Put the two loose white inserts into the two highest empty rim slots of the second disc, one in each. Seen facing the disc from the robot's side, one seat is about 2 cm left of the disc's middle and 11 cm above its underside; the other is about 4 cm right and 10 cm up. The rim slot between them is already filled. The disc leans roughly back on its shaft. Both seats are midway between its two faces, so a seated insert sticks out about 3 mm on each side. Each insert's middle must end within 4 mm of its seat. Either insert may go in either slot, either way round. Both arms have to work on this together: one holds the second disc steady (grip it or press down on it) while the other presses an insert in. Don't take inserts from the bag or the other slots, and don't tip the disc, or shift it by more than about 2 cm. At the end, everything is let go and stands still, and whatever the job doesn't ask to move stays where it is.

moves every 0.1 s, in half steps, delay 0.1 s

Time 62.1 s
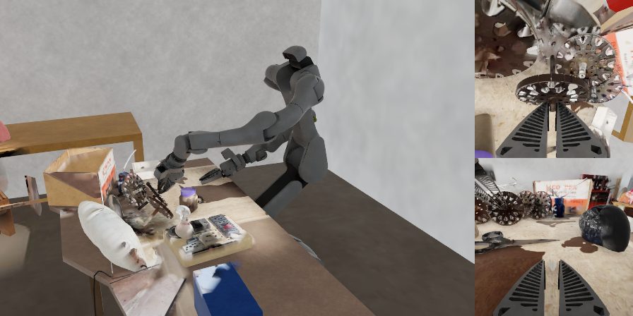C520 R452713746413537468466500594026e596641802 L412698682458581540435442549013e526601640 E500533

R499512502
R499516502
R502516501
R504512501
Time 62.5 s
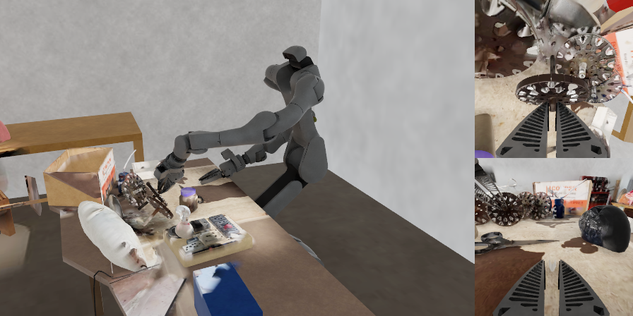C520 R451714746412536468466501594026e596642802 L412698682458581540435442549013e526601640 E500533

R506512502
R506510502
R506508502
R506508502
R500500500500500500500
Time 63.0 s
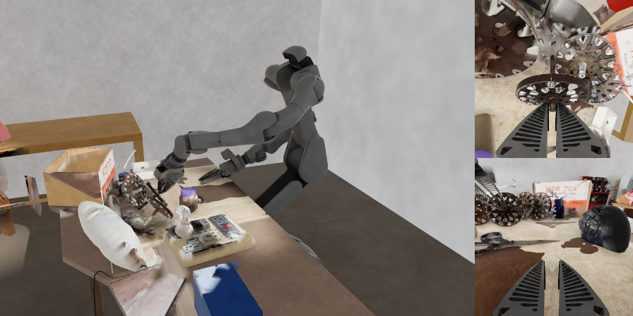C520 R451714746412536468466500594026e596642802 L412698682458581540435442549013e526601640 E500533

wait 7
R504500501
R506500502
R504500501500500500495
R502500501500500500495
R502500501500500500495
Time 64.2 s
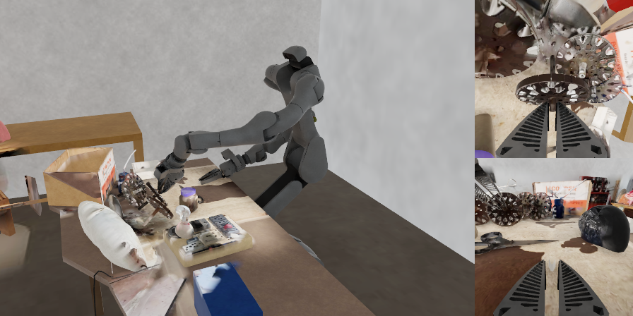C520 R451714746412536468466500594022e596642802 L412698682458581540435442549013e526601640 E500533

R502500501500500500495
R502500501500500500495
R502500501500500500495
R502500501500500500495
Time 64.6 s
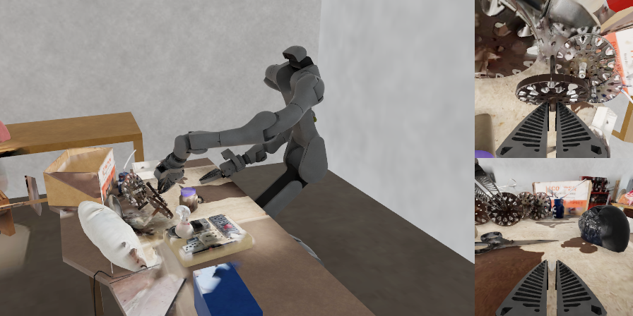C520 R451714746412536468466500594014e596642802 L412698682458581540435442549013e526601640 E500533

R500500500500500500495
R501500498500500500495
R501500498500500500495
R500500500500500500495
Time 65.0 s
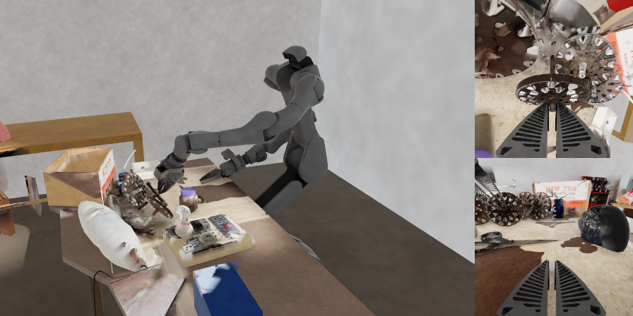C520 R451714746412536469466500594011e596642802 L412698682458581540435442549013e526601640 E500533

R501500498500500500508
hold
hold
hold
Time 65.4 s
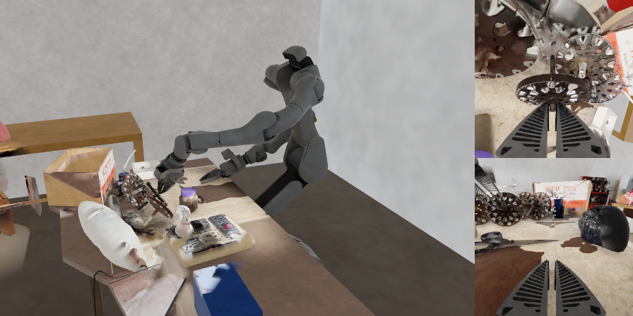C520 R451714746412536469466500594011e596642802 L412698682458581540435442549013e526601640 E500533

R503490499
R503482499
R510472502
R519466501
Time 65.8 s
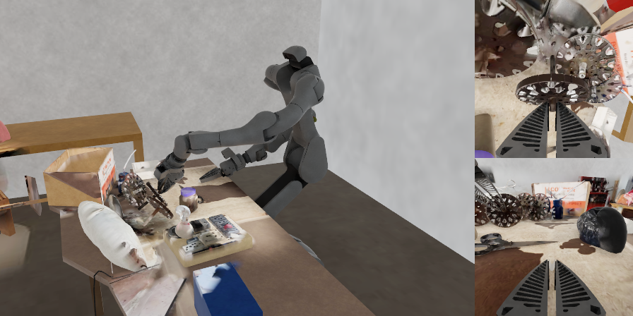C520 R452711747412536469467501594011e597640802 L412698682458581540435442549013e526601640 E500533

R516478498
R509492495
R502496494
R502496494
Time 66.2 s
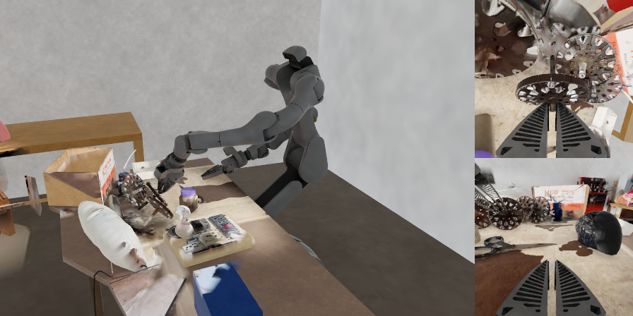C520 R453709748412536469467501594011e599638803 L412698682458581540435442549013e526601640 E500533

R502496494
R502496494
R500496494
R500496494
R500496494
R500496494
R500498494
R500498494
R502498494
R500498494
R500498494
R501498496
R501498496
R500498496
R500498496
R500498496
R500498496
R500498496
R501498496
R501498496
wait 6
R484490492497492486500
R470478484494486472500
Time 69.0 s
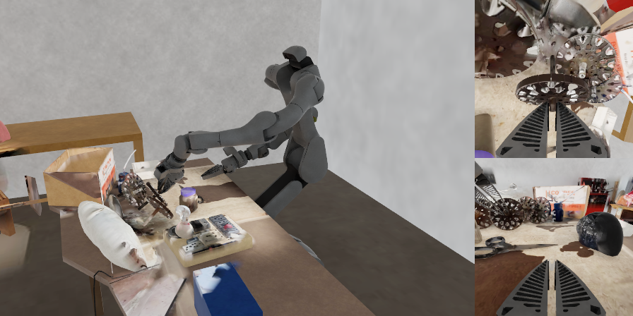C520 R454708746413538467465501594011e598639803 L412698682458581540435442549013e526601640 E500533

R455466489494486467500
R455464482494484467500
R454462480494484467500
R451460478493484469500
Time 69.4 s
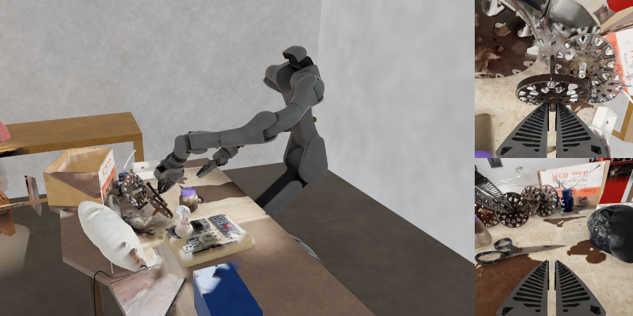C520 R447704743431557456456516589011e584649801 L412698682458581540435442549013e526601640 E500533

R449456476491484468500
R448454473491484468500
R443450458490492472500
R439460459494498472500e284512572
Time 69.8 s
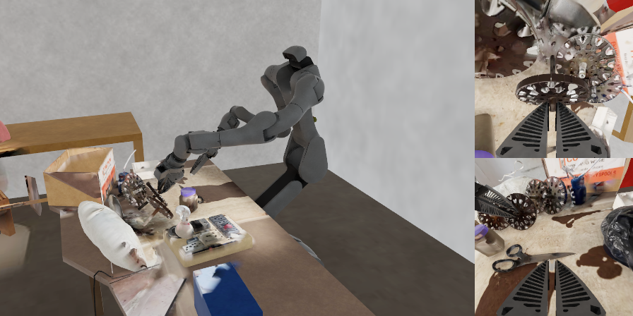C520 R440698737447565446453530583011e557660799 L412698682458581540435442549013e526601640 E500533

R442464462495500470500e297498562
R434458455493506469500e313494521
R426452447491514468500e334488490
R422450437490520472500e358484467
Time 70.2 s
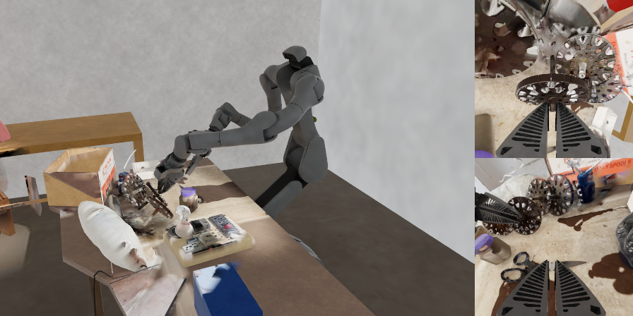C520 R435696730453569444456537582011e540661804 L412698682458581540435442549013e526601640 E500533

R443460449491516479500e396486480
R448466452493516484500e425486483
R452474447492518488500
R453474438490520487500
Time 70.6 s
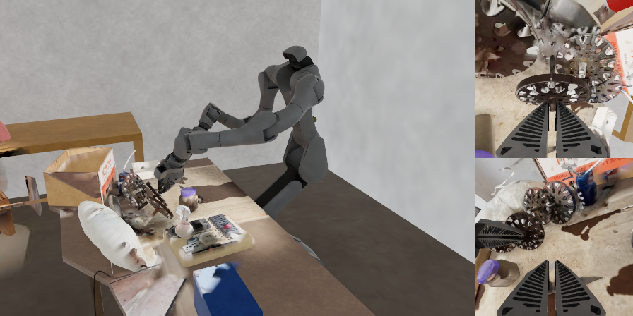C520 R426690717457571445472548583011e521658804 L412698682458581540435442549013e526601640 E500533

R464484473496514494500e430466580
R449482486498516495500e427460559
R457478457493518491500
R445470448491522490500
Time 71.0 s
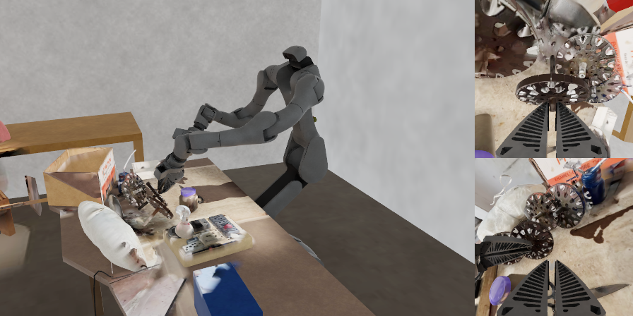C520 R421688707457572446483553583011e508652813 L412698682458581540435442549013e526601640 E500533

R455472472495514496500e435458513
R455472472495514496500e442462499
R459476462494514493500
R459474458492514493500
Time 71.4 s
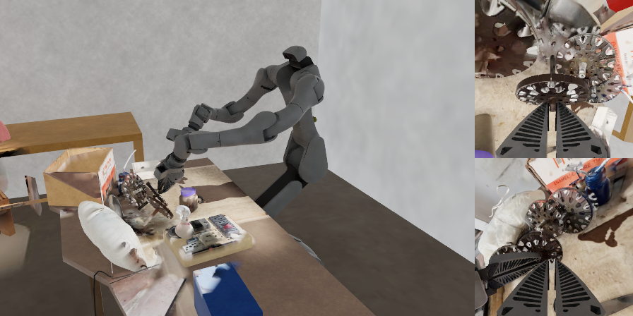C520 R415686701456573448493555583011e498646813 L412698682458581540435442549013e526601640 E500533

R467478463494512493500
R479484472496508494500e466476489
R476490484496506499500
R474496490
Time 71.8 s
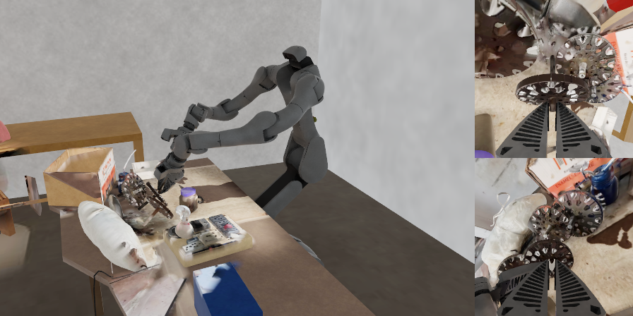C520 R410684694455573448500558582011e491642809 L412698682458581540435442549013e526601640 E500533

R482506491e481482499
R484504492e477478504
R479496498
R482494497
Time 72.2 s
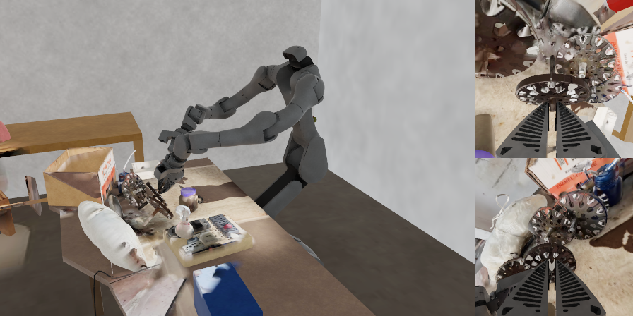C520 R407685692455573448500558581011e488639809 L412698682458581540435442549013e526601640 E500533

R491502494499502497500
R495504491e482482502
R495504491e481478505
R483492500
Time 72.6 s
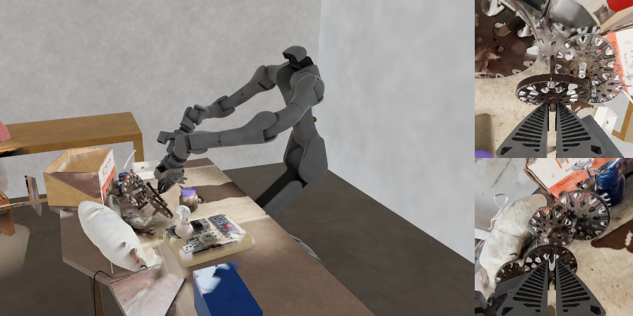C520 R406686691455573449501558581011e486638808 L412698682458581540435442549013e526601640 E500533

R489492500
hold
hold
hold
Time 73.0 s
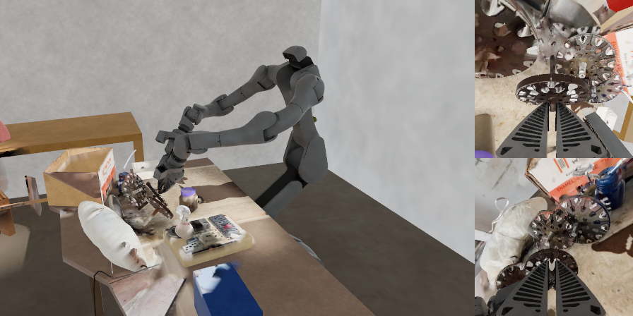C520 R405685691454573449501558581011e485636809 L412698682458581540435442549013e526601640 E500533

hold
hold
R494502498
R488506497501498498500
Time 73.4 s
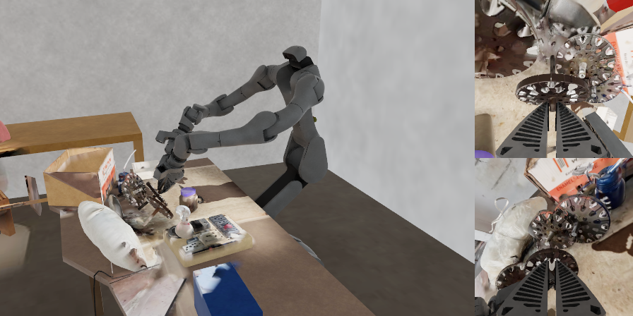C520 R404685691455573449502558581011e485636809 L412698682458581540435442549013e526601640 E500533

R489506496
R493502495
R498502495e484480507
R496504494e482476508
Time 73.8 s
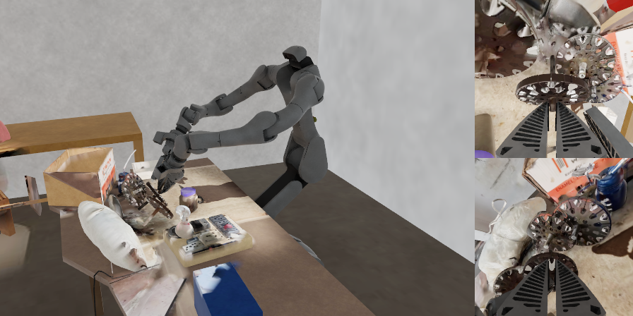C520 R403687691456574448502558581011e484635808 L412698682458581540435442549013e526601640 E500533

R480494501499500502500
R481494499
R492502499
hold
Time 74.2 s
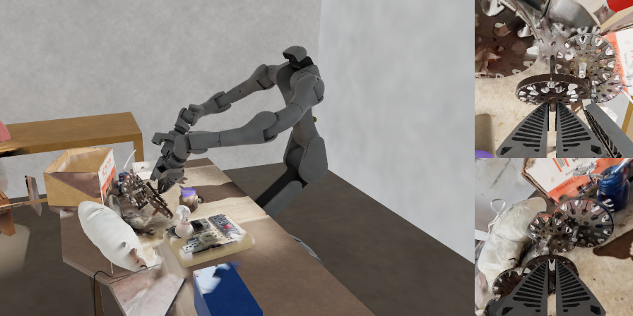C520 R401688691456573448501558581011e481632808 L412698682458581540435442549013e526601640 E500533

R503500497e493490502
R505500498e495492502
R496494499
R499494497
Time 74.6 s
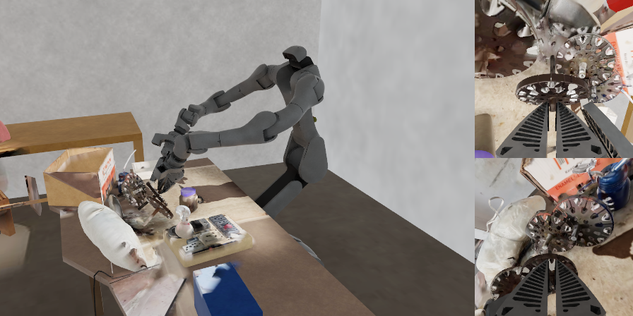C520 R401689690456574448501558582011e481631809 L412698682458581540435442549013e526601640 E500533

R498494499
R498494499
R498494499
R499494497
R499494497
R499494497
R499494497
R496496499
R498496499
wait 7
R496502499
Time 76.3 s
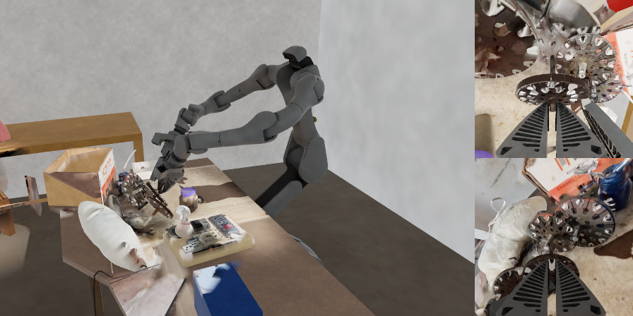C520 R401688690456573448501558581011e481631809 L412698682458581540435442549013e526601640 E500533

R494504498
R493504497
R493502495
R493504495
R493506495
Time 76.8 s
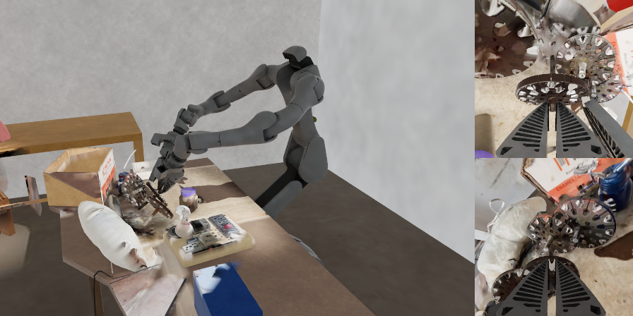C520 R400688690456573448502559581011e480631808 L412698682458581540435442549013e526601640 E500533

R495506496
R497508497
R495510496
R495510496e490488498
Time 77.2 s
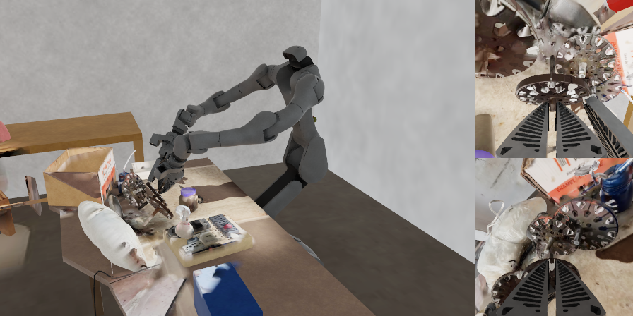C520 R398689689456573448502559581011e480631807 L412698682458581540435442549013e526601640 E500533

R498508495e489486500
R497502497
R500504500
hold
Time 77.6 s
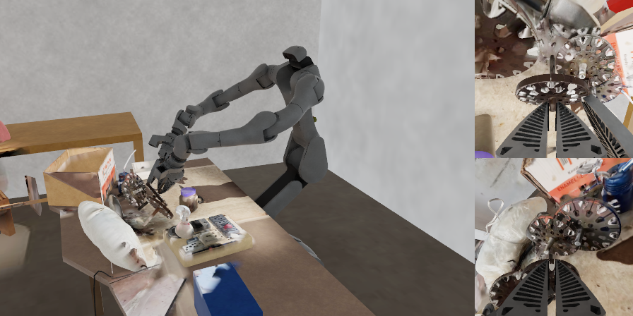C520 R398690688456573448501558581011e479630806 L412698682458581540435442549013e526601640 E500533

hold
R502502501
hold
R500500500
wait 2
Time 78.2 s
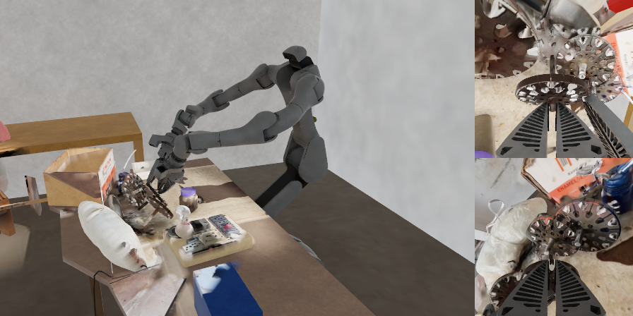C520 R397689688456573448501558581011e479630807 L412698682458581540435442549013e526601640 E500533

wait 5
R503502499
R504504500
R506504500
R507504498
R508504497
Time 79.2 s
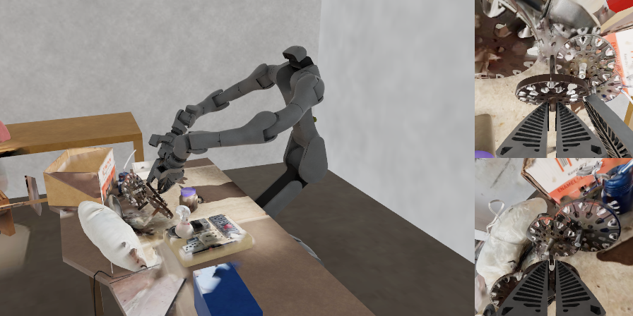C520 R397689689456573448501558581011e479629807 L412698682458581540435442549013e526601640 E500533

R510506497
R510504497e495490507
R507504498e495490507
R505504498
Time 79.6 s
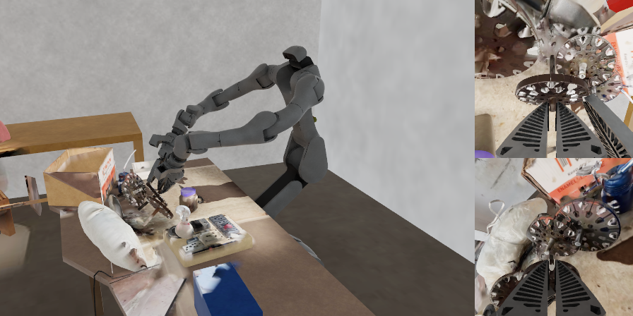C520 R398690688456573448501558581011e478629807 L412698682458581540435442549013e526601640 E500533

R503502499
hold
R503502499
R503502497
R503502497
R503502499500500500514
R503502499500500500510
R503502499500500500508
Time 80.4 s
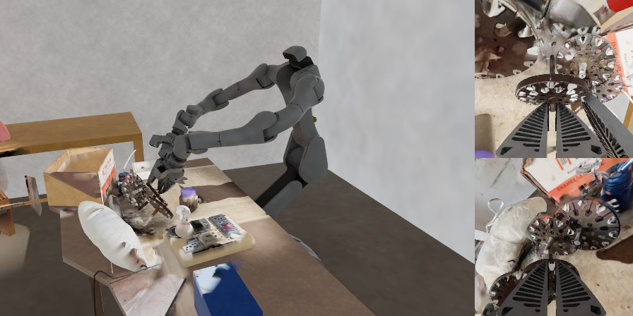C520 R398690689456573448501558581015e478628807 L412698682458581540435442549013e526601640 E500533

R503500497
R503500497
hold
R509496499
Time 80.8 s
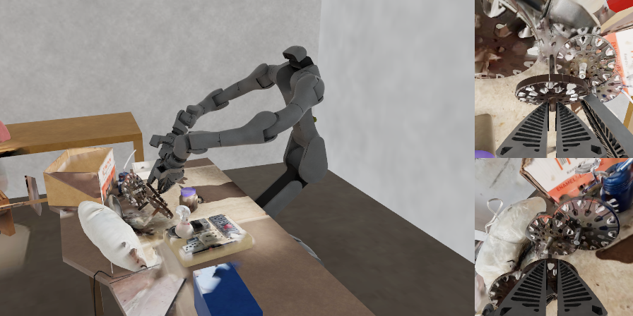C520 R398690689456573448501558581018e478628808 L412698682458581540435442549013e526601640 E500533

R512492503
R509498504500500500488
R504506500500500500488
R503508497
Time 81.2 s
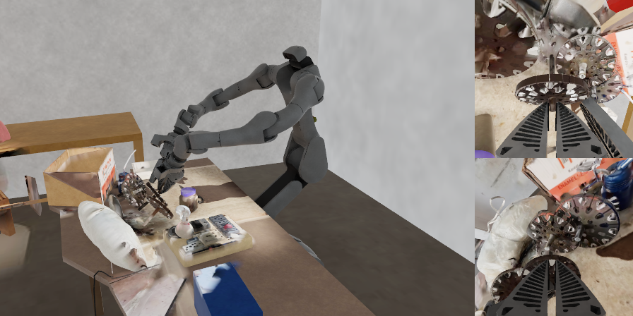C520 R400689688456573448501558581006e478628808 L412698682458581540435442549013e526601640 E500533

R503506499500500500506
R499504502500502500505e494490504
R497502501502502501505e494490504
R494492500499500502505
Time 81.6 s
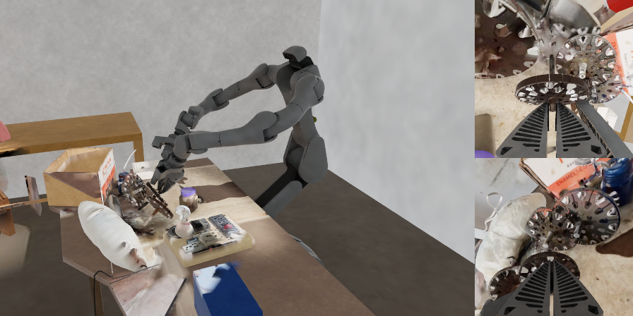C520 R401691688456574448501558581002e478628809 L412698682458581540435442549013e526601640 E500533

R496494500499500502505
R499498502500500500505
R500498500500500500505
R499500502500500500505
